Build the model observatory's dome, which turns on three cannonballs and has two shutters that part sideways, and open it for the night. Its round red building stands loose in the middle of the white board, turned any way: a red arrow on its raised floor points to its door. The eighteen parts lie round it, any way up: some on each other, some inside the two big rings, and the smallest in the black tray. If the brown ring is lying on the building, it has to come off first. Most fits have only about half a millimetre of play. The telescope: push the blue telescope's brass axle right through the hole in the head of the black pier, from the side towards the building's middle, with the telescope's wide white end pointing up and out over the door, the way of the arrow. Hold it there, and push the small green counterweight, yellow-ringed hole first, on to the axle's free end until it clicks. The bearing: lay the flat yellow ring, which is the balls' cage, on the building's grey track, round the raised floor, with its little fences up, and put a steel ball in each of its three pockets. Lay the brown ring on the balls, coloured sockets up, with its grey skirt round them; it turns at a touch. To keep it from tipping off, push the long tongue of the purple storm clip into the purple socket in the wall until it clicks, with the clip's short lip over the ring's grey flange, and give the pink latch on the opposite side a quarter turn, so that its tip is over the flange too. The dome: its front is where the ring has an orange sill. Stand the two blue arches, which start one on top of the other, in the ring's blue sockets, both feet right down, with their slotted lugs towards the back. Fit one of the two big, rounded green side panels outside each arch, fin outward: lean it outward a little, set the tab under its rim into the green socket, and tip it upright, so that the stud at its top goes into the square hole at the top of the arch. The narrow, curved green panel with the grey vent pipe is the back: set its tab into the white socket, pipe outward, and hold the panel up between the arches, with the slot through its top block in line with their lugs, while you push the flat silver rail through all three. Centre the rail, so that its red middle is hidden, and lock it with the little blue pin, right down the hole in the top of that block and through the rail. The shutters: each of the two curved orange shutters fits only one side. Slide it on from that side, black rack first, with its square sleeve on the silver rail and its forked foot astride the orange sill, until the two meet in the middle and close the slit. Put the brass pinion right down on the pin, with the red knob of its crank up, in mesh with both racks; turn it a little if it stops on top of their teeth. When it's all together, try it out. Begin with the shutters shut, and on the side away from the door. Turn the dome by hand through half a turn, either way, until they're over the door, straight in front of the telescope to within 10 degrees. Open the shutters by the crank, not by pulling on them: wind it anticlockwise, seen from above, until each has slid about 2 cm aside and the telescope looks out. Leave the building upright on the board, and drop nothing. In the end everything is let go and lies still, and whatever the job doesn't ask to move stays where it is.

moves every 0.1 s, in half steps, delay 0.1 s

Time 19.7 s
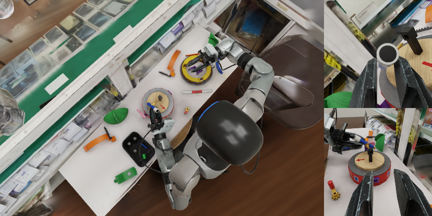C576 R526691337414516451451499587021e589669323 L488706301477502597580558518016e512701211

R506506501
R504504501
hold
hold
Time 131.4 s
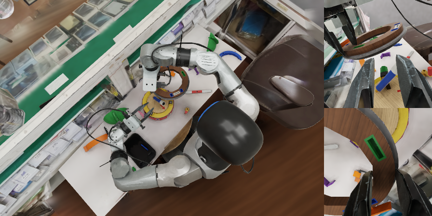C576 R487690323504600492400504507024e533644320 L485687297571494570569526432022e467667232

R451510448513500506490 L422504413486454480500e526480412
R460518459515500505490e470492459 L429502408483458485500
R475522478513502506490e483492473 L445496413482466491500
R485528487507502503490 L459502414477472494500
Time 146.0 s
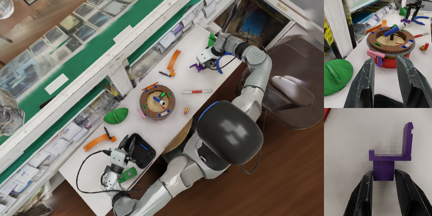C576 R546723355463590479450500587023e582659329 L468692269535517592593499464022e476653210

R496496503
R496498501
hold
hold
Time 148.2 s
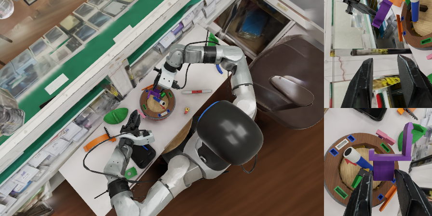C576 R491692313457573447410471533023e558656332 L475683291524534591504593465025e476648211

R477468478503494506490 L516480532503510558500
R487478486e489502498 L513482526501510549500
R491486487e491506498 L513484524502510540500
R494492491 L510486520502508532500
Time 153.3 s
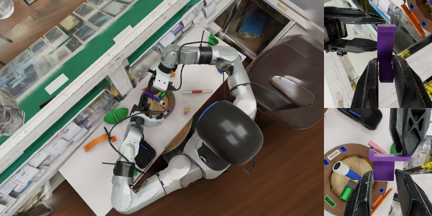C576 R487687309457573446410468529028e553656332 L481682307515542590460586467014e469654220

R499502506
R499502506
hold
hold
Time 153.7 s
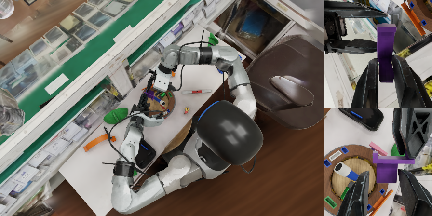C576 R487687309458573446410468529032e553656332 L481682308515542590460586467014e469654220

hold
R506490509
R513478516
R518470521
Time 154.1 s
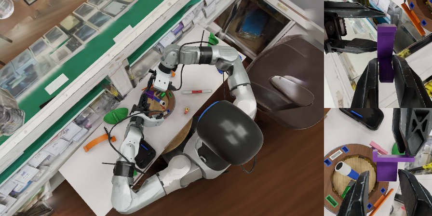C576 R487687310458573446409469529032e554655332 L481682307515542590460586467014e469654220

R518466521
R511476514
R503488507
R500494502
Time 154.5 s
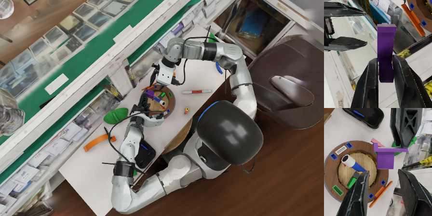C576 R490682313458573446409470529032e556653332 L481682307516542590460586467014e469654220

R500496500
hold
hold
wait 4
R495488505506502511488 L490508490493494493490
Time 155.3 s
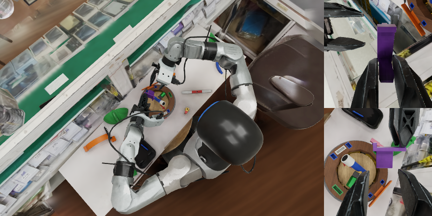C576 R490682313458573446410469530032e556653332 L481682307515542590460586467014e469654220

R491478508512504520488 L482518481485490485490
R484470503523506534493 L476524472481482465490
R479466498529510543500 L473528466482476450490
R482464489531512547500 L476520472493476440490
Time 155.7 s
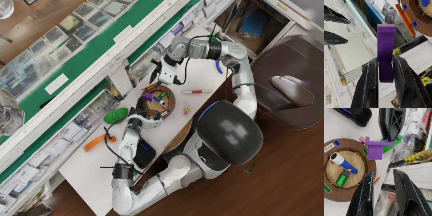C576 R488677315445570454417454530020e560652332 L478684304514546588473587459014e470653218

R482464483534512549500 L482504483504478436490
R486468478531510545500 L483486495514480436490
R487472476528510541500 L480476500520480437490
R486478478523508534500 L478470502524482444490
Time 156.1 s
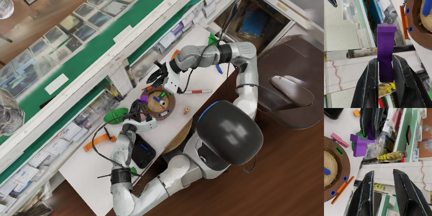C576 R485670312424558471436427524020e566650332 L474684302517538591511591460014e472652215

R484486479520508529500 L480468504525484448490
R479498488514506520500e482520503 L484468503523488459490
R478508490508504511500e476524503 L487470505520490464490
R484506499505504505500 L493474503513492473490
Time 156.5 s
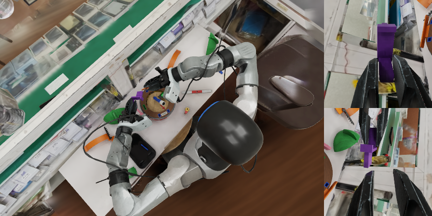C576 R482668308415547479449416519020e566651333 L470678302516520597539588475014e472653215

R491502506505504503500 L498476502510494480490
R497502505 L502488500506496489490
L502494500503498493490
hold
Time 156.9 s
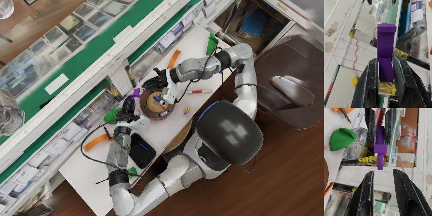C576 R481668308414546481450415519020e564653333 L469674303514513598548586482014e472653215

hold
hold
hold
hold
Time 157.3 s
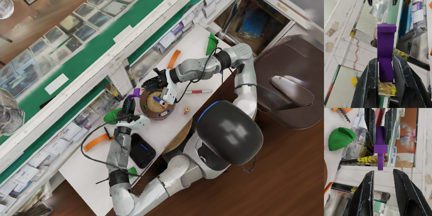C576 R480668308413546481451415518020e564653333 L469674303514513598549585482014e472653215

hold
hold
hold
R487510498
R479516496
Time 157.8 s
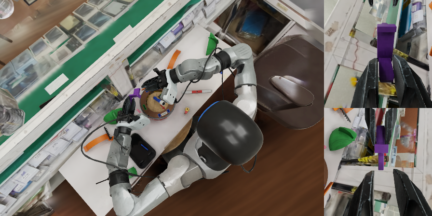C576 R480669308413546481451415518020e563653333 L469674303513513598550585482014e472653215

R475518497
R476512505
R480506504
R484502503
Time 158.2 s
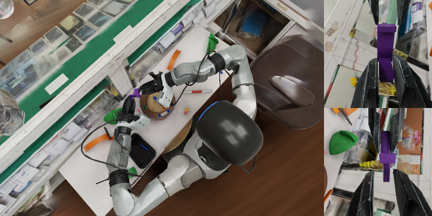C576 R477672306414547480450415518020e559655333 L469674303514513598550585482014e472653215

R491500504
R490500502
R488500502
R486500501
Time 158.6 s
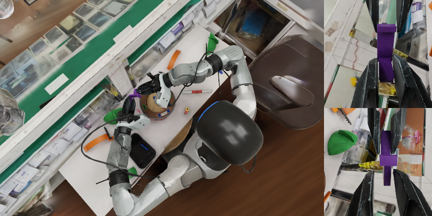C576 R475673306414547480450415518020e557656332 L469674303514513598550585482014e472653215

R486500503
R490498502
R494496503
R496494503
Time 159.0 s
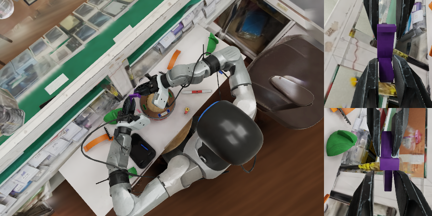C576 R473674306414547480450415518020e556656332 L469674303514513598550585482014e472653215

R496494503
R498494502
R498496500
hold
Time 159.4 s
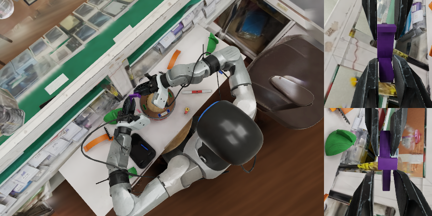C576 R473674306414547481450415517020e556656332 L469674303514513598550585482014e472653215

hold
R500498500500502500480
R500500500500502500480
R500500500500500500492
R500500502500500500493
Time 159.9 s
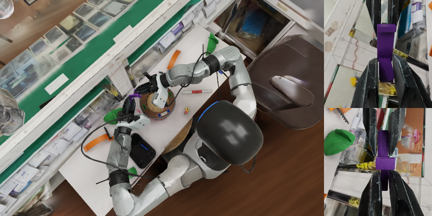C576 R473673306413546481451415518007e555656332 L469674303514513598550585482014e472653215

R500500502500500500493
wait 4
L500500500500500500514
L500500500500500500508
L500500500500500500505
hold
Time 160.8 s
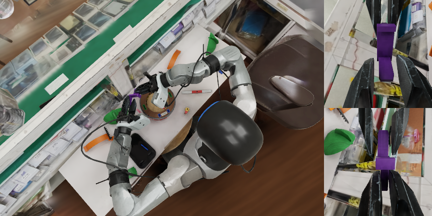C576 R473673306413546481451415517007e555656332 L469674303514513598550585482022e472653215

hold
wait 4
L498498488
L496498478
L495498474
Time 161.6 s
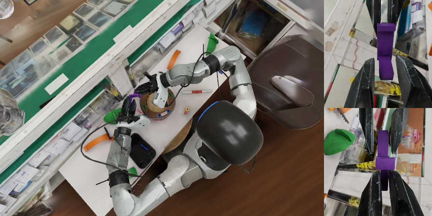C576 R473673306413546481451415517008e556656332 L469674302514513598550585481022e472653214

L497498486
L498498488
L496498489
L495498485
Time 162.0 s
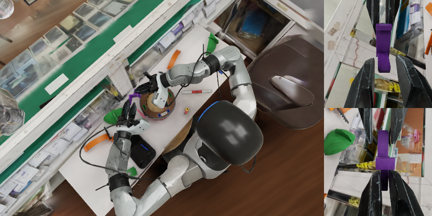C576 R473673306413546481451415517008e556656332 L469674299515513598550585481022e474651213

L495500487
L495500487
L495500487
L496500491
